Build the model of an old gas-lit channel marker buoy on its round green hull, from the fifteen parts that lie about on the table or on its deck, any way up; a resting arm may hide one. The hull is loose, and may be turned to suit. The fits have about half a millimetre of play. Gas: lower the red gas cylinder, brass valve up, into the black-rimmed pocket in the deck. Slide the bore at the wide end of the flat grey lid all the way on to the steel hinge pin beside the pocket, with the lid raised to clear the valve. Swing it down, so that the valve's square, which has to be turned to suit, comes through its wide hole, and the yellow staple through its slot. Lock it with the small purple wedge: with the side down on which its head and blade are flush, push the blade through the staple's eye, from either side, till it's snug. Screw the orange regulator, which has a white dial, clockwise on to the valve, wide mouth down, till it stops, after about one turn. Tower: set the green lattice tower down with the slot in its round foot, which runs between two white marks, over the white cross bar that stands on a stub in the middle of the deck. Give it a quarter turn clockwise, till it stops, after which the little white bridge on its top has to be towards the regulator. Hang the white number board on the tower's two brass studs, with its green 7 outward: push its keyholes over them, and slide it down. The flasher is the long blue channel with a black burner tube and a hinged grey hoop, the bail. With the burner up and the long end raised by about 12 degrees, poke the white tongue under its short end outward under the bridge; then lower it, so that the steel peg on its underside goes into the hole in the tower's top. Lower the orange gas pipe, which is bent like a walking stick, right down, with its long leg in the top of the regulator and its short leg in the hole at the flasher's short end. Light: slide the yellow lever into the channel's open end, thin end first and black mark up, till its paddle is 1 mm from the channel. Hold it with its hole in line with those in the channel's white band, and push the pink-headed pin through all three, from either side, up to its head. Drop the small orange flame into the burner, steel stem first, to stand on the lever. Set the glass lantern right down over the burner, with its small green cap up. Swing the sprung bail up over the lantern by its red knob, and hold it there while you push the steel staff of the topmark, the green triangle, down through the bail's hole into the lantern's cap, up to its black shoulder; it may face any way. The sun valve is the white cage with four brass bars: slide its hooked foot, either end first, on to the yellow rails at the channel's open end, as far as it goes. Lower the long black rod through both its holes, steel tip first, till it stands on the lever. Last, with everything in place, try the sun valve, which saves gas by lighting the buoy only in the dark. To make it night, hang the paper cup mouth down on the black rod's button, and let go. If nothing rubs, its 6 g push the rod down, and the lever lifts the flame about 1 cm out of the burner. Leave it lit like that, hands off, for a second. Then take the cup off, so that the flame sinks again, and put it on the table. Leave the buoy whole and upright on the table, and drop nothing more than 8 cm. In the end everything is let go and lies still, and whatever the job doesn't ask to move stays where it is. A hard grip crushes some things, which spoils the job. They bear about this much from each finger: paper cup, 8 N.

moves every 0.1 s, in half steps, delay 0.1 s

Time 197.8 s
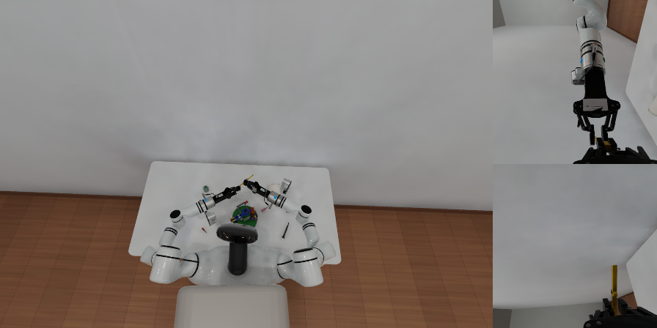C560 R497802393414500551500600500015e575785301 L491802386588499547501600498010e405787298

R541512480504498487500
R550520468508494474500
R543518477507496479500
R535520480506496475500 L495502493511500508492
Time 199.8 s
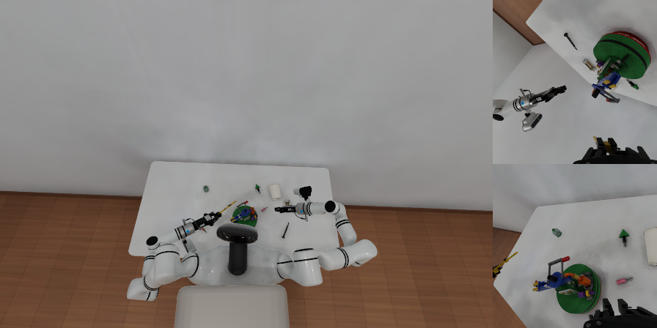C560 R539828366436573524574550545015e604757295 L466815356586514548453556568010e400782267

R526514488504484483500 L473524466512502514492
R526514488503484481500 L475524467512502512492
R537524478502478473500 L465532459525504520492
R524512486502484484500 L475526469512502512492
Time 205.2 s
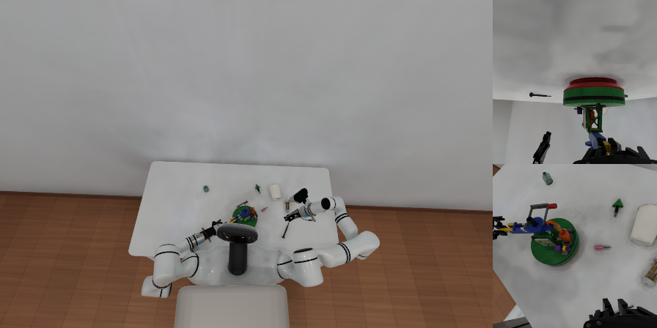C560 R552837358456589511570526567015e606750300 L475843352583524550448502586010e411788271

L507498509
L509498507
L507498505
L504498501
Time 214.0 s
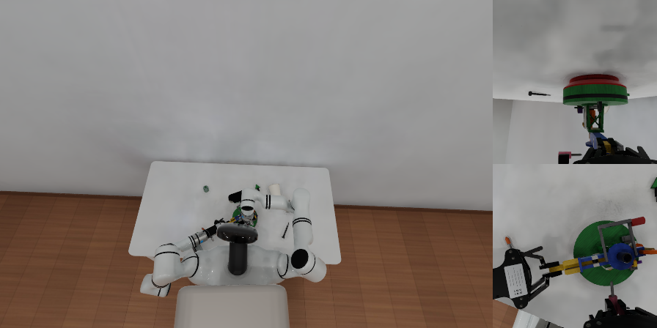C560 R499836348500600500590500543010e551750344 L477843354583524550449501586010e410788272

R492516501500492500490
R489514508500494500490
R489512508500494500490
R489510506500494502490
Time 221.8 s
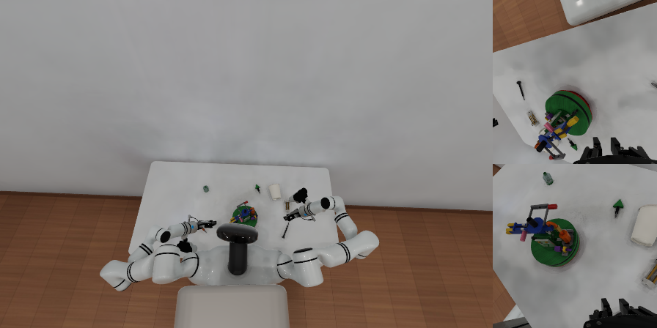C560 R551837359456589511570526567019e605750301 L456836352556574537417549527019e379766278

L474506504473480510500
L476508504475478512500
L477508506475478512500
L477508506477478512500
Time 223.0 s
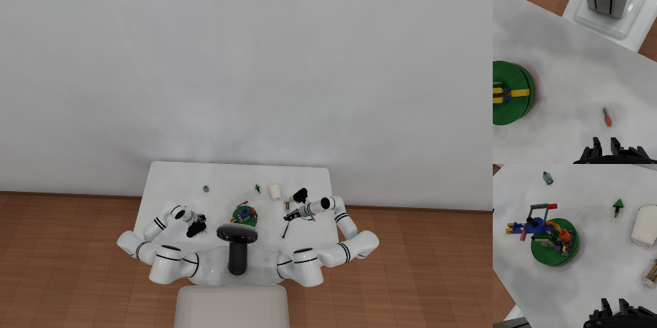C560 R552837358456589511570526567019e605750301 L438848354517598512415521452019e387770307

L496552501488480512500
L498544500489484510500
L500536500491486507500
L502528500495488507500
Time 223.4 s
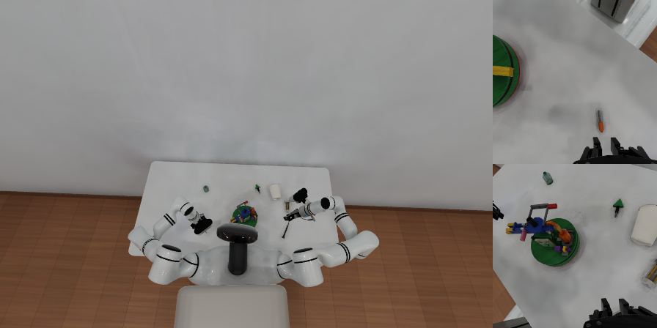C560 R552837358456589511570526567019e605750301 L436858355507600505422509438019e394774313

L502522498497492505500
L500518498497494505500e510500513
L500516500497494505500e508498515
L501512504498496502500
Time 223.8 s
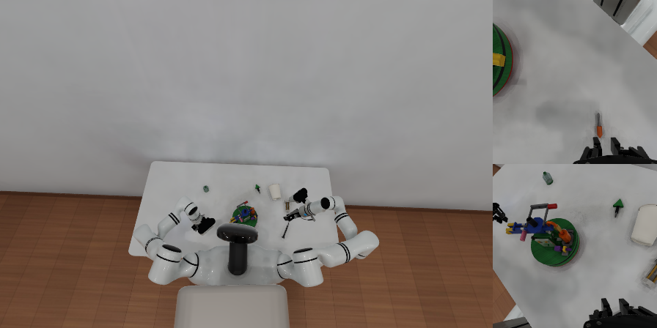C560 R552837358456589511570526567019e605750301 L436863354503600502426503433019e397775315

L500514502496496503500
L500514500496494503500
L504510501
L502506500
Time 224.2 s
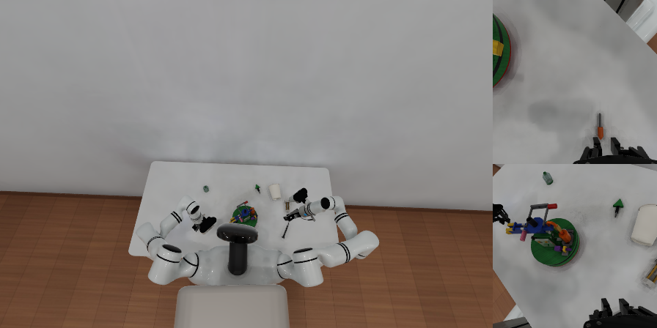C560 R552837358456589511570526567019e605750301 L436866354501600500429501430019e399776316

hold
hold
hold
L500510500500498502500
L500518500
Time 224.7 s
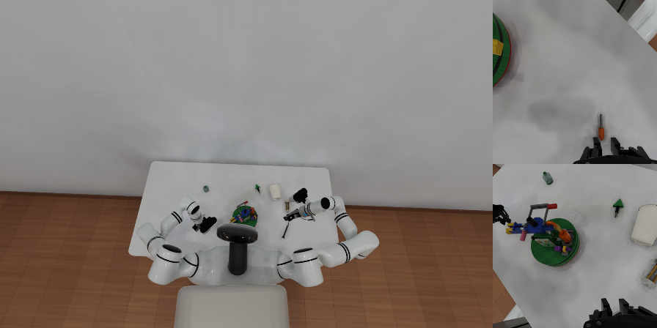C560 R552837358456589511570526567019e605750301 L436867354501600500429501430019e399776316

L502518500
L502516500
L500512500
L500512500
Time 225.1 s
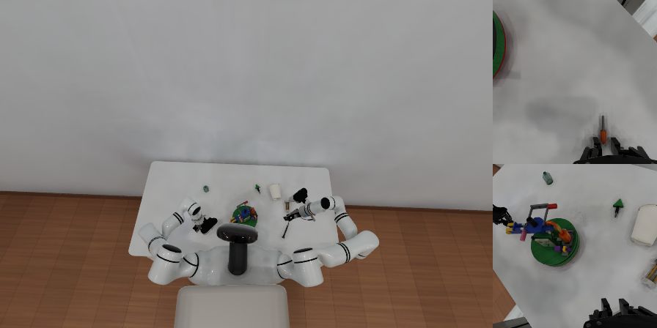C560 R552837358456589511570526567019e605750301 L436870354500600500430500429019e401777316

L500514500
L502510498
L502506498
L500504500
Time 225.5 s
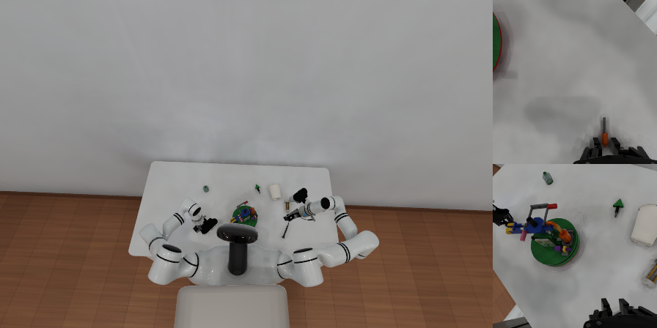C560 R552837358456589511570526567019e605750301 L436872354500600500430500429019e401778316

L500504500500500500492
L500504500500500500492
L500502498500500502495
L500500498
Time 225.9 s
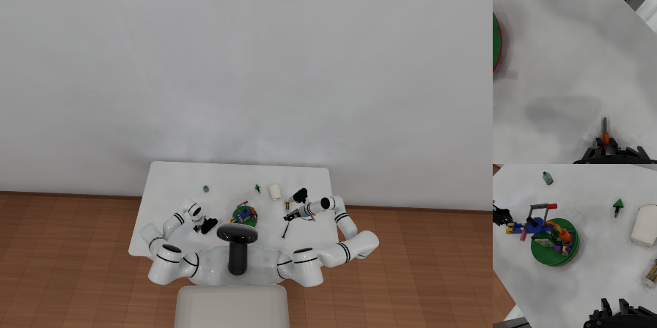C560 R552837358456589511570526567019e605750301 L436872355500600501429500429011e402778316

hold
hold
hold
L500500500498500500491
L500500500498500500491
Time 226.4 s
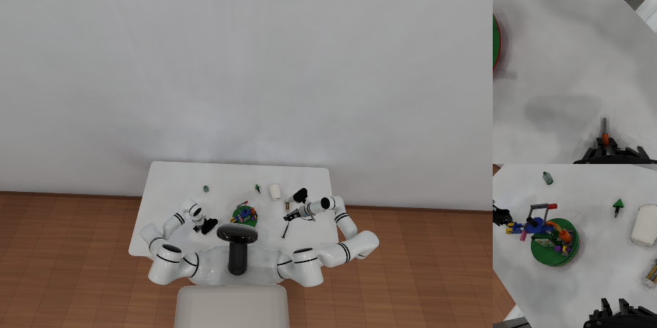C560 R552837358456589511570526567019e605750301 L436872354500600500429500429009e402778316

L500500500500500500493
L500500500500500500493
L498500500500498500493
hold
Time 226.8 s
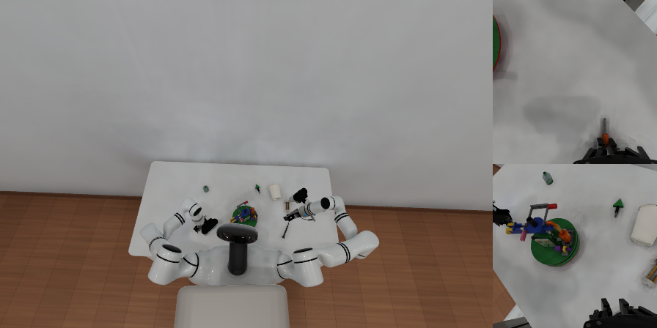C560 R552837358456589511570526567019e605750301 L436872354500600500429500429008e402778316

hold
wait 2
L500466500502502498493
L502432500
L505408503507514491493
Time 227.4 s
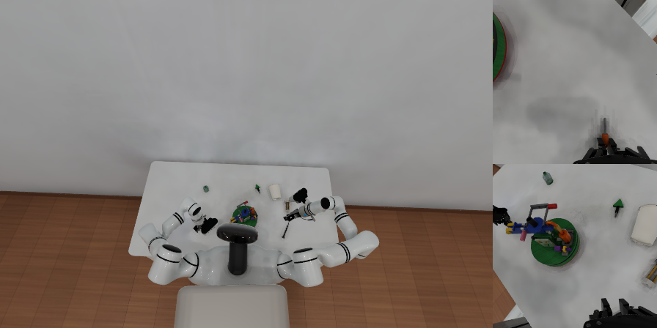C560 R552837358456589511570526567019e605750301 L436868354501600500429501429008e400776316

L509396505514526484493
L505396503516528483493
L504400501514528484493e438442489
L513416504516528483493e446446488
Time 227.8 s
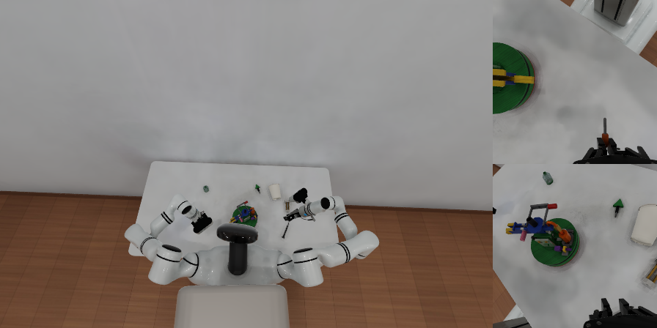C560 R552837358456589511570526567019e605750301 L440846355514599508419516444008e390769313

L518428509520528485493
L527444506522526485493
L533456505522526485493
L537466504522526485493
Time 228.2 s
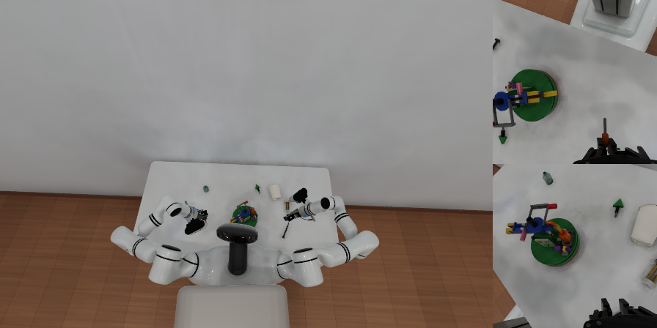C560 R552837358456589511570526567019e605750301 L445832357528594518412533466008e382762309

L541472506522526485493
L543478506524524484493
L546480507524524484493
L548482507524524486493e494504471
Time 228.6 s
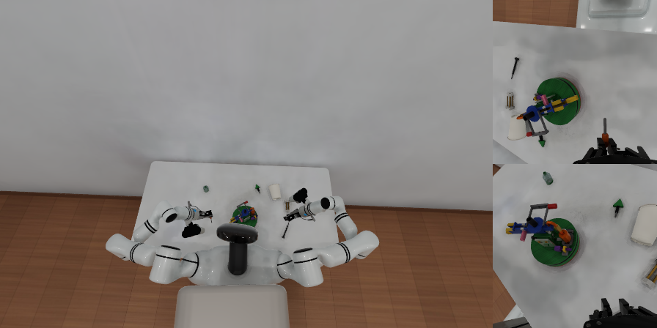C560 R552837358456589511570526567019e605750301 L454826358543586527412546492008e379763302

L550482507524522484493e496504472
L546482509526522486493
L546484509526520486493
L550484507528520486493
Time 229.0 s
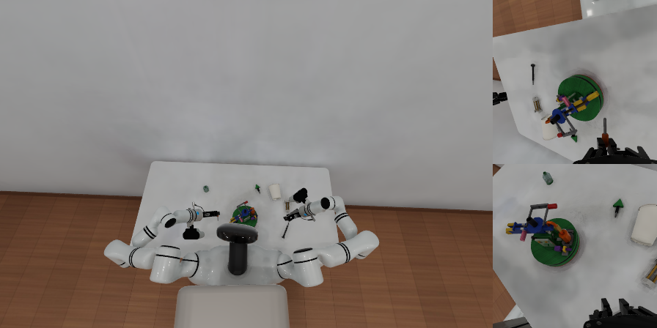C560 R552837358456589511570526567019e605750301 L464822360556576534417553518008e379765296

L550484507528520488493
L548486509530518487493
L548484511530516487493
L548484507528514488493
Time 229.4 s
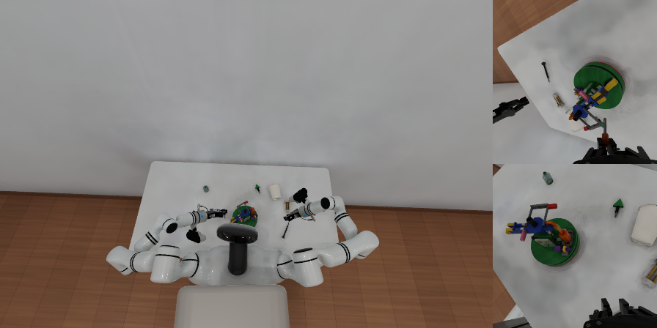C560 R552837358456589511570526567019e605750301 L474820362567562540426552543008e380768291

L550482509532514487493e502504498
L548484509532514487493e500498510
L543484514533514489493
L543484514532512487493
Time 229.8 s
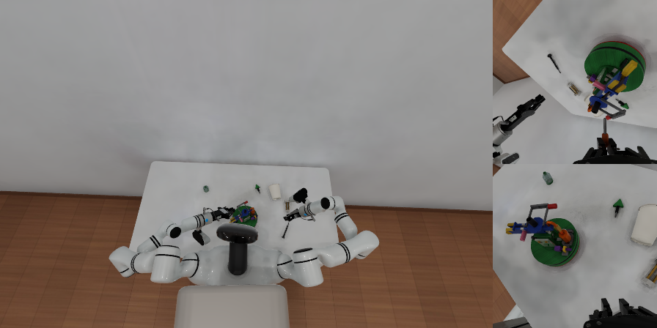C560 R552837358456589511570526567019e605750301 L484817363577546544437544564008e382770290

L541484514530510487493
L541488514530508485493
L543490502528508484493
L538494496526506484493
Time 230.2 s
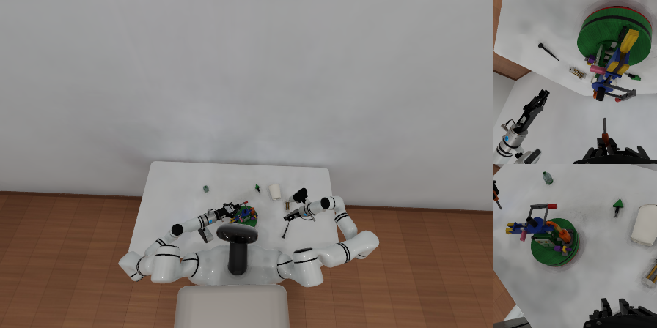C560 R552837358456589511570526567019e605750301 L491815366584529547446526580008e390778286

L532496499530506485493
L526500500532506485493
L526498500530504485493
L522502499519502489493
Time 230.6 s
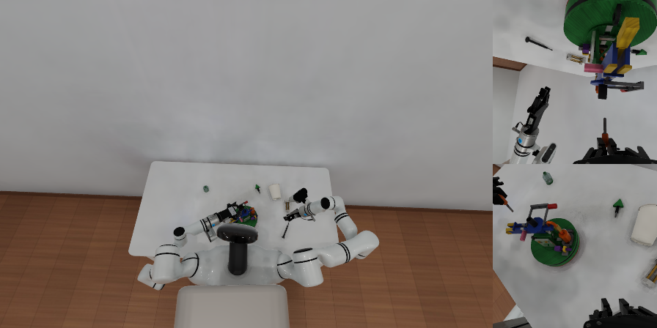C560 R552837358456589511570526567019e605750301 L496815366587511547452508587008e407788279

L514508498509502493493
L506510501507502495493e505504517
L508508501505502495493e499502518
L506510501506502497493
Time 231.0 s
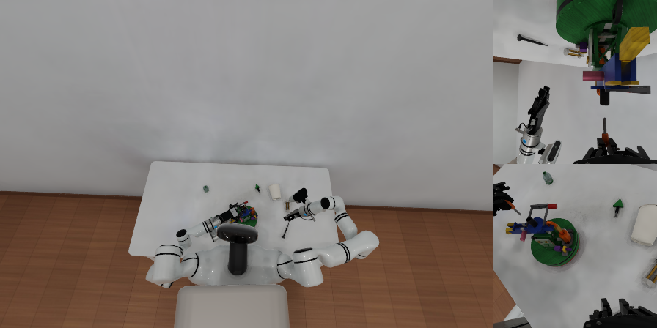C560 R552837358456589511570526567019e605750301 L498818366588503547453502588008e413791281

L504512501506500499493
L506506501
L504500499
L502496500e491498509
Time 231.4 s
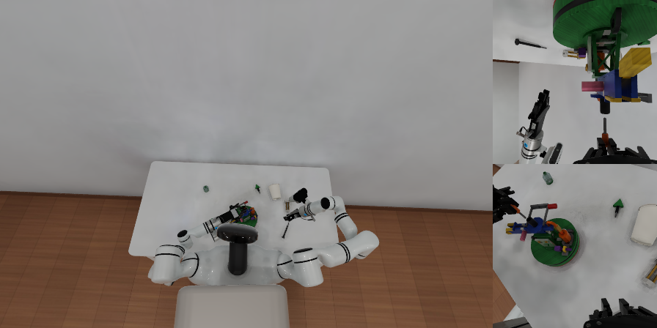C560 R552837358456589511570526567019e605750301 L499820366588501547453500588008e414791283

Le491498509
hold
hold
hold
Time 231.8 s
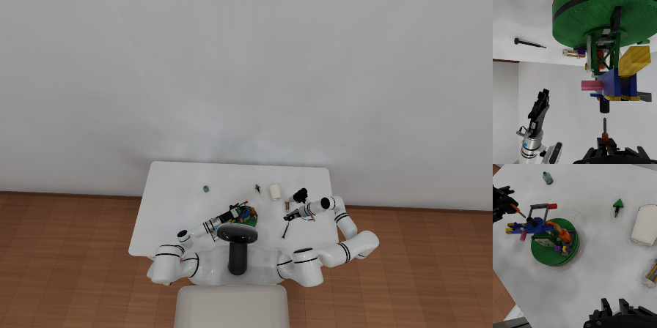C560 R552837358456589511570526567019e605750301 L498820366588501547453500588008e413791283

hold
hold
hold
hold
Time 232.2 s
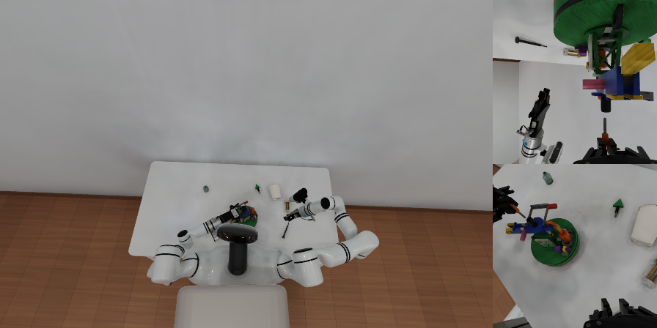C560 R552837358456589511570526567019e605750301 L499819366588501547453500588008e413791283

L500506502
L500512502502500500493
L500512500
L502510500
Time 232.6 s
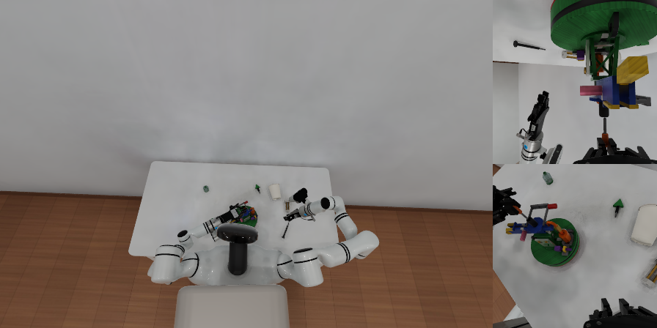C560 R552837358456589511570526567019e605750301 L498821367588501547453499588008e414791284

L502512500e496498517
L502512500e493498519
L496514503
L496516503
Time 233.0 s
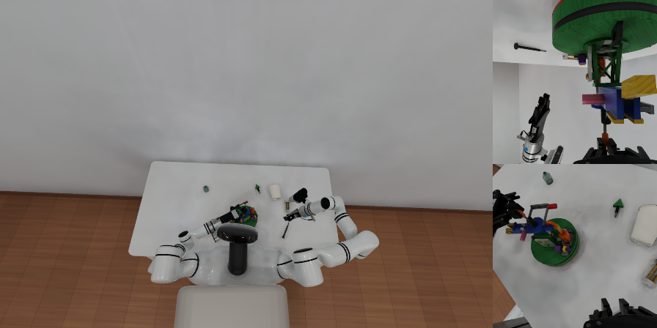C560 R552837358456589511570526567019e605750301 L499824366588500547453499588008e414791287

L500512500
L502506502
L502504500
L502504500
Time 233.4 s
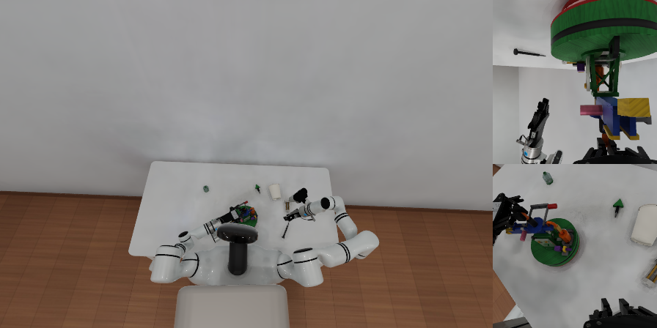C560 R552837358456589511570526567019e605750301 L498827367588501547453499588008e414791289

L502504500e494498515
L502504500e493496517
L495508505
L496508503
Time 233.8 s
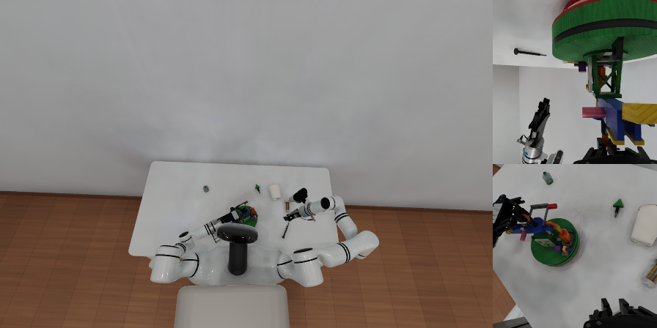C560 R552837358456589511570526567019e605750301 L499827367588500547453499588008e414791290

hold
hold
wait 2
L500498500502500498514
L500498500502500498510
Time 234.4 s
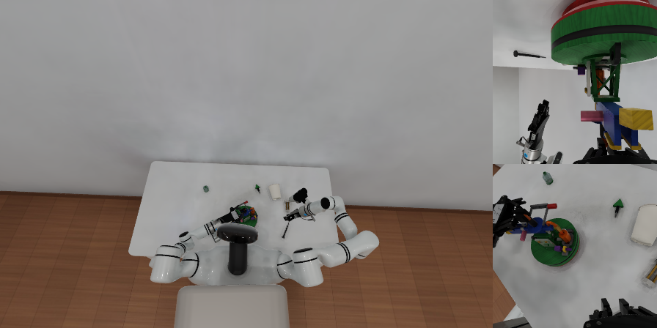C560 R552837358456589511570526567019e605750301 L499828367588500547453499588009e414791291

L502500500500500498507
hold
hold
hold
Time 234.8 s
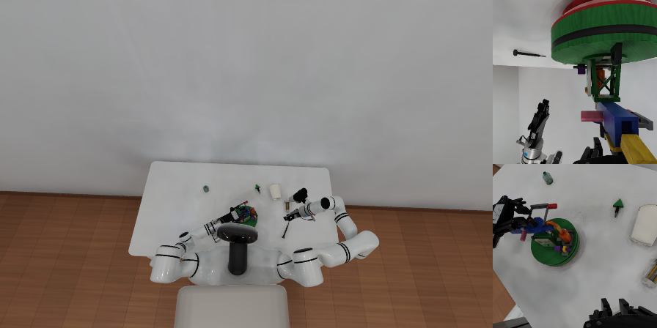C560 R552837358456589511570526567019e605750301 L499828367588499547453500588017e414791291

hold
hold
hold
hold
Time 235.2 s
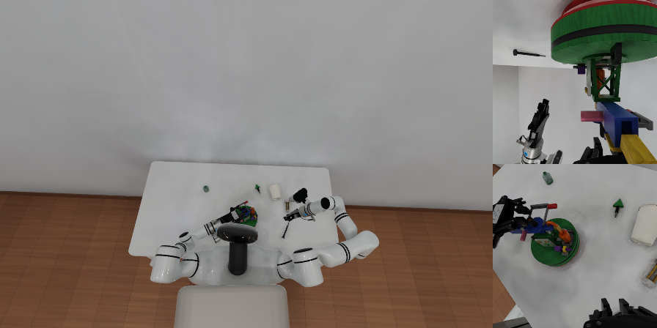C560 R552837358456589511570526567019e605750301 L499828367588499547453499588017e414791290

L480480489
L461460480
L439482501491490509530
L432504529484482517530
L451508524490486514519
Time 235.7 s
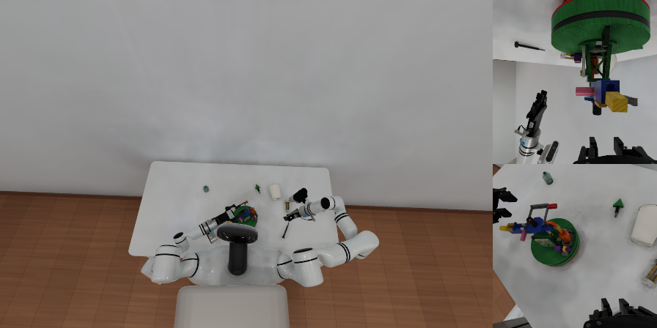C560 R552837358456589511570526567019e605750301 L491822367586503550450502586036e407789284

L455524521492486511500
L450536528486484512500
L442538533486482514500
L444536531488482514500
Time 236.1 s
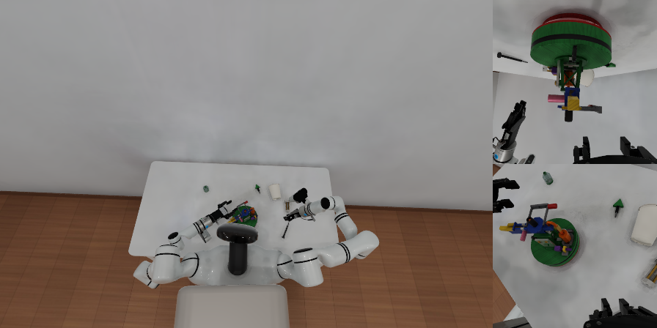C560 R552837358456589511570526567019e605750301 L481826373579514559440505580047e401786281

L444538531486480512500
L444536531486482512500
L444536531486482512500
L442536533488480514500
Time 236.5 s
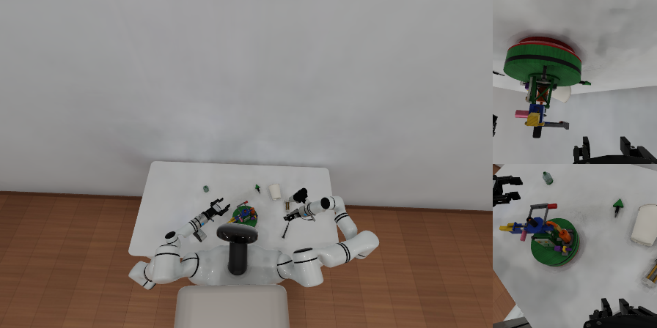C560 R552837358456589511570526567019e605750301 L470833380569527567429507570047e398784280

L446534532488482514500
L444534533488482512500
L443532535488480514500e488492516
L444534533488480512500
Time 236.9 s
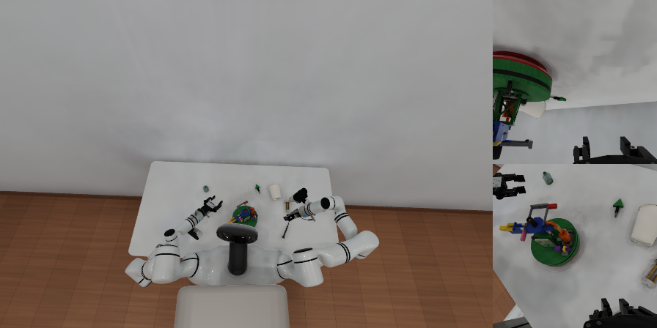C560 R552837358456589511570526567019e605750301 L458840387556539573419508558047e394782283

L448530532492482513500
L443534535490480514500
L443530535490480514500
L441528537490480512500
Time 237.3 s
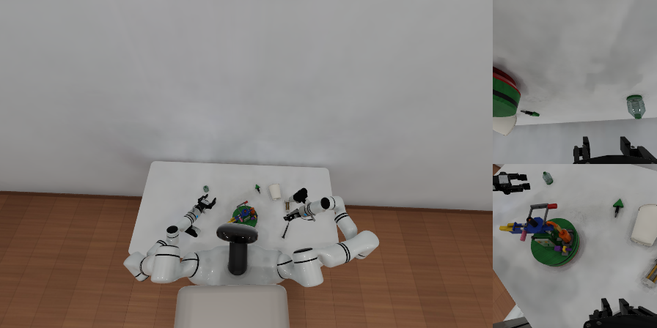C560 R552837358456589511570526567019e605750301 L448848393541549576411505545047e391779289

L441530537490480512500
L445526537492480511500
L465514523495488509500
L486514524499496504500
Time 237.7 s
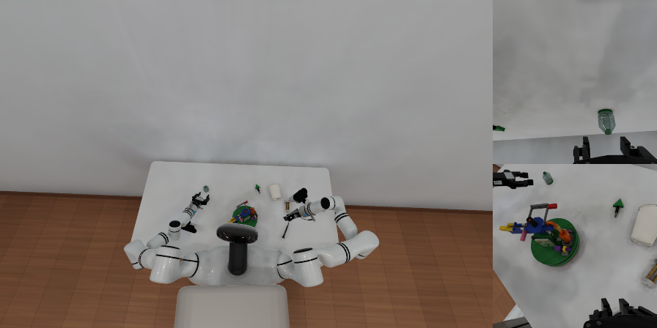C560 R552837358456589511570526567019e605750301 L437854400527558577405501532047e390776298

L494520527498496502500
L502520524
L507516521
L502514516500498500500
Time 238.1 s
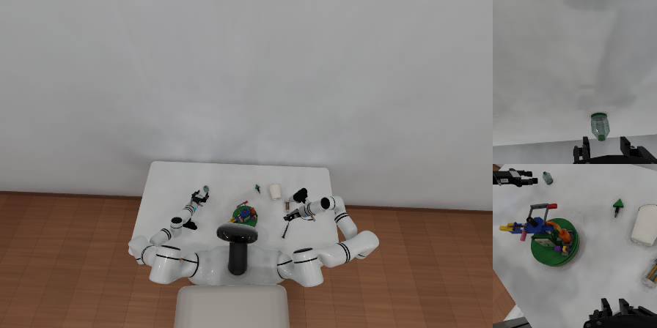C560 R552837358456589511570526567019e605750301 L435857405524559577405500530047e392777303

L504510512
L503510510498500500500e509500517
L500510512e507498517
L498506514500498502500
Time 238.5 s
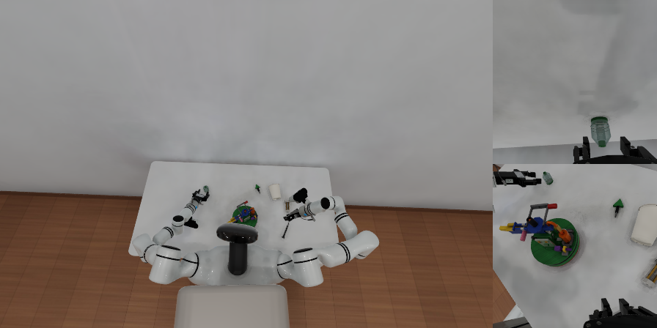C560 R552837358456589511570526567019e605750301 L436860407523559577404500529047e395779305

L500508510
L505504505
hold
hold
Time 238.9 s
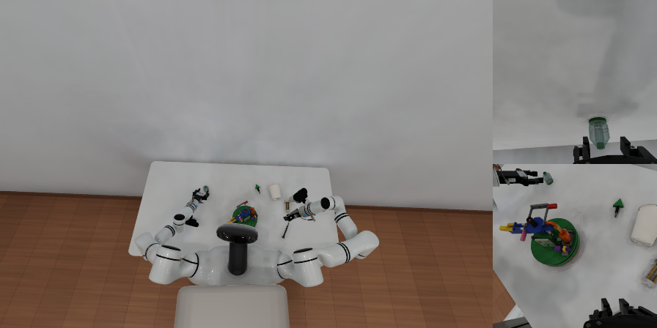C560 R552837358456589511570526567019e605750301 L435861409522559577404499528047e397780307

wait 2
L504510512
L505516521
L513514516
L514512512
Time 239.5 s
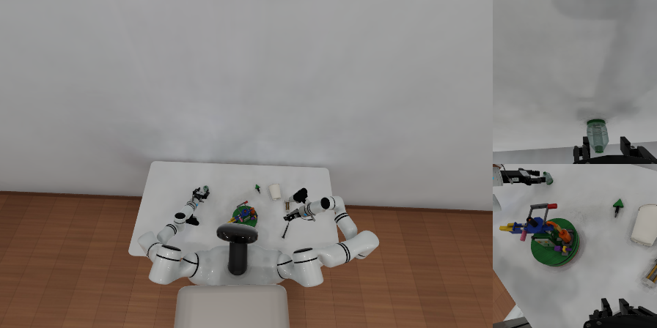C560 R552837358456589511570526567019e605750301 L435863412522559577404499527047e400781308

L510510513
L508510513
L510508511
L509508507
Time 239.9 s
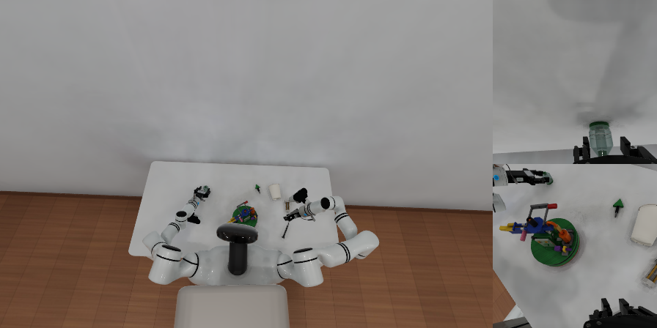C560 R552837358456589511570526567019e605750301 L436865415522559577404499528047e405783309

L509508507
L505508509
L507506505
L508502501500500500475
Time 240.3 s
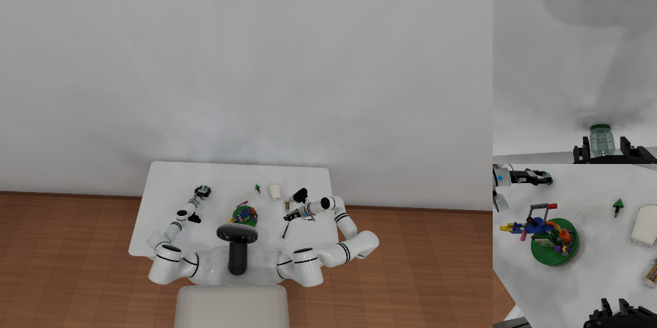C560 R552837358456589511570526567019e605750301 L437866416522559577404499528047e409784310

L504500499500500502475
L500500500500500500485
L498500502500500500489
L498500500500500500489
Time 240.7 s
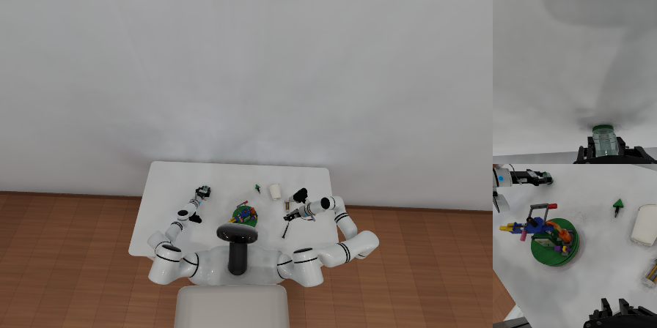C560 R552837358456589511570526567019e605750301 L438867416522560577404499528034e410784310

L500500500500500500489
hold
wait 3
L502470498
L505440495500502500490
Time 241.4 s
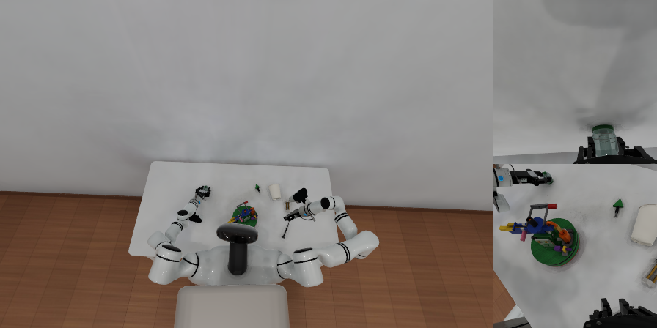C560 R552837358456589511570526567019e605750301 L439866416522560577404500528034e408783311

L510420484501516506490
L521426464497526509490
L543430453495532505490
L547432452497532505490
